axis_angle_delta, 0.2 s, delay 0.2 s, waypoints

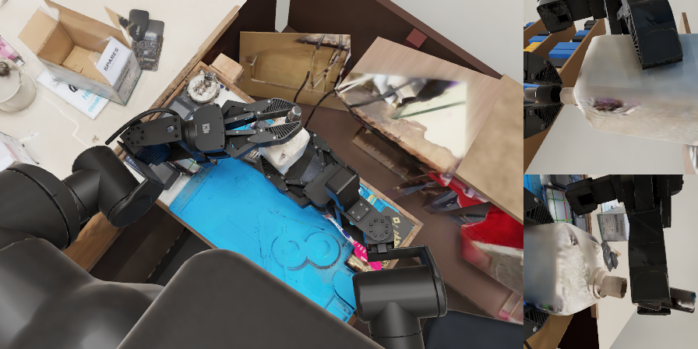R 321 136 119, 16 93 -34, 99 -17 0, 74. L 338 128 239, 71 -69 15, 70 71 -7, 23. Camera 144 42 870, 14 11 -98, 61 -79 0

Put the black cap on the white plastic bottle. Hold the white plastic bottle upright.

right position: 0.0 0.0 0.0; rotation: -0.34 0.69 -0.64 0.5; gripper: 3.3
left position: -0.1 0.0 -1.1; rotation: -1.00 -0.02 0.02 1.0; gripper: 0.0
